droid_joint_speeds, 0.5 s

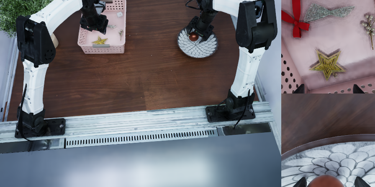R joints 9 119 85 -53 -6 49, 394 -317 26, 6 12 -99, -62 -77 -13, 62. L joints -31 134 125 -72 -1 -10, 422 146 90, 14 -5 -99, -36 -93 0, 62. Camera -231 -8 843, 39 -2 -92, -8 -100 -1

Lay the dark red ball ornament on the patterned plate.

[0.00, 0.00, 0.02, -0.03, 0.01, -0.01, 0.34, 0.01, 0.10, -0.21, 0.31, 0.00, 0.04, 0.35]
